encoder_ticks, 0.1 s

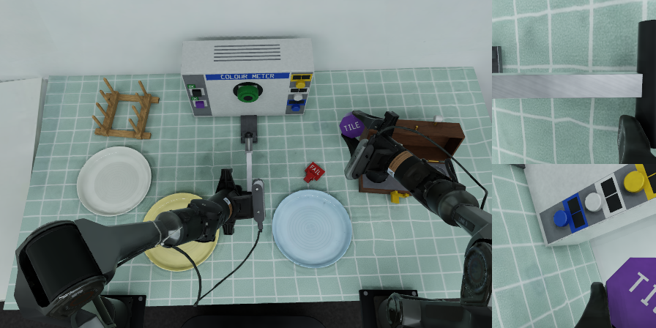R joints -9 89 -31 -57 -45 -31, 378 -222 159, 81 48 -35, 52 -29 81, 50. L joints -54 100 -44 63 18 -21, 262 33 41, 49 -23 -84, -87 0 -50, 18. Camera 3 -5 858, 38 2 -92, 0 -100 -2
1951,3059,1695,1405,1535,1692,50,1435,3188,1546,2760,2251,1812,18

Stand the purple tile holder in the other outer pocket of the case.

1879,3014,1728,1355,1562,1849,8,1437,3197,1548,2762,2236,1804,0
